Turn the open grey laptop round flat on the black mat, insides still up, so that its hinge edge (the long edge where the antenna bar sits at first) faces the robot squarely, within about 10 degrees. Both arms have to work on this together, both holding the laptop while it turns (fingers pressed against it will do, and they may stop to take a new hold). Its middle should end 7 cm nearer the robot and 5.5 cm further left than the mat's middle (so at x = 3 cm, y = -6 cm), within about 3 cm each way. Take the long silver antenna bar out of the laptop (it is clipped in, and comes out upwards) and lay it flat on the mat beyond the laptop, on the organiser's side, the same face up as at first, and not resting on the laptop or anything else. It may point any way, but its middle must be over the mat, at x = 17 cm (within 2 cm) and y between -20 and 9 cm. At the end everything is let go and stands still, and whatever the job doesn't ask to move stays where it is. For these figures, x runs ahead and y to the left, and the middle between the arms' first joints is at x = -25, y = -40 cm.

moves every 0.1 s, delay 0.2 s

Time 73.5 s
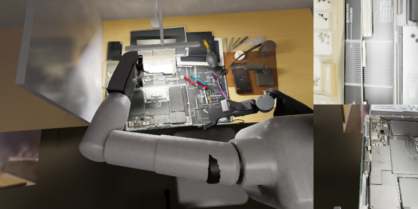C573 R544702299413549491489499599070e673676268 L480722351502598519508519402010e466623265

L500501500
L500502500
hold
L500502500
hold
L500502500
hold
L500502500
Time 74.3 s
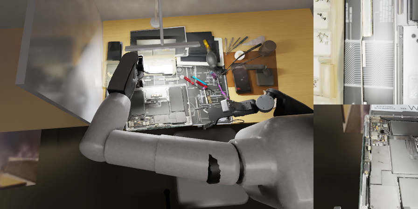C573 R544702299413549491489499599070e673676268 L480723351502598520509519402010e466623265

L500502500
L500502500
L500502500
L500502500
L500500500
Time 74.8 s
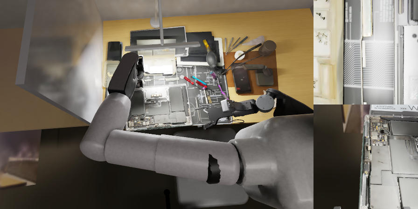C573 R544702299413549491489499599070e673676268 L480723352501598520509520402010e466624265

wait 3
L500500500500500500514
L500499500500500500508
L500499500500500500505
L500500498
L500497498
L500495499
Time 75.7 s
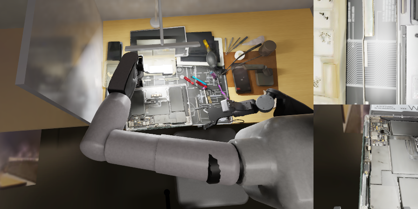C573 R544702299413549491489499599070e673676268 L480723351501598520508519402017e466623265

L500488500
L500483500
L500478497
L500476493
L500476490
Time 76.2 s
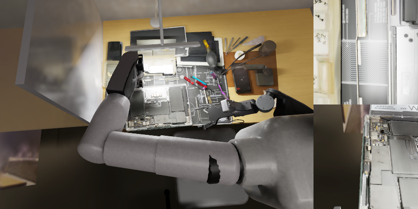C573 R544702299413549491489499599070e673676268 L480717348501598518508518402017e465620262

L501477489
L500485495
L500492501
L500496503
L500496504
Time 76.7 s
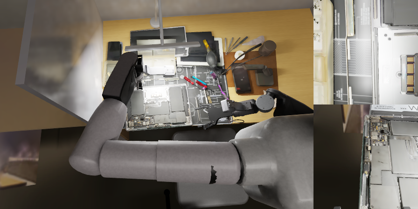C573 R544702299413549491489499599070e673676268 L480711344501598519508518402017e464616257

L499496504
L499497504
L500498502
L500498502
hold
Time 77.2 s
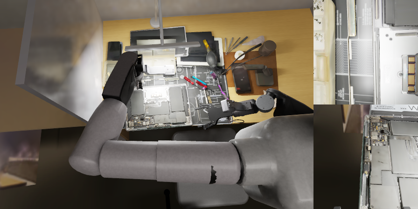C573 R544702299413549491489499599070e673676268 L480711344501598519508519402017e464616257

hold
hold
hold
hold
hold
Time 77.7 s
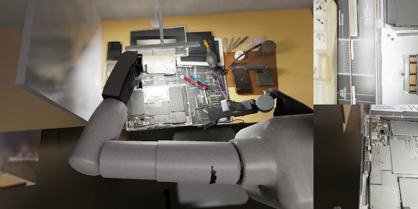C573 R544702299413549491489499599070e673676268 L480710345501598520508519402017e464616257

hold
hold
hold
hold
hold
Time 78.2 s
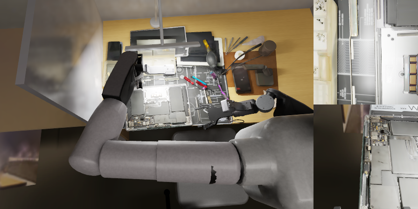C573 R544702299413549491489499599070e673676268 L480710345501598520508519402017e464616257

hold
hold
hold
hold
hold
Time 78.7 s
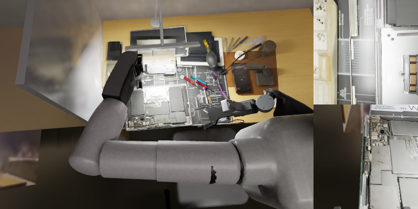C573 R544702299413549491489499599070e673676268 L480710345501598520508519402017e464616257

done
